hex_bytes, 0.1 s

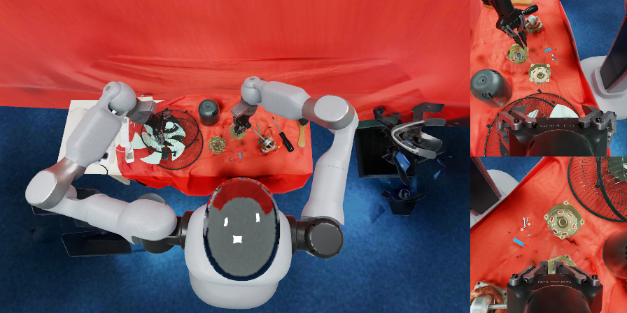R 12 1218 498, -22 96 -19, -67 0 74, 12. L -239 1078 435, 47 88 -6, -14 0 -99, 100. Camera 1287, 0 95 30, 100 0 0

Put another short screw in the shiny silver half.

94271A91583A7FC78FE4080080080080080080005D
